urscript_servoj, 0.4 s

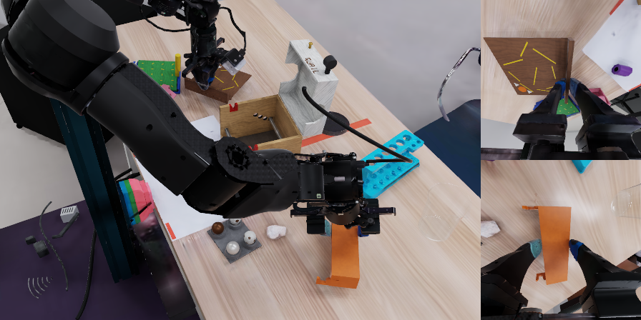R joints 47 42 -69 46 26 36 -24, 360 -271 58, 30 10 -95, 83 -53 20, 47. L joints -45 -39 71 58 -49 -30 60, 297 221 54, -3 -1 -100, -81 -59 3, 6. Camera -18 -644 771, 29 62 -73, 91 -43 0
servoj([0.8148, 0.7277, -1.2121, 0.8020, 0.4539, 0.6213, -0.4159]) # right
rq_move(129) # right
servoj([-0.7919, -0.6742, 1.2394, 1.0171, -0.8601, -0.5206, 1.0473]) # left
rq_move(239) # left

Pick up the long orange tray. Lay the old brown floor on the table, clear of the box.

rq_move(248) # right
servoj([-0.7661, -0.6160, 1.2135, 0.8893, -0.8176, -0.5578, 0.9801]) # left
rq_move(255) # left
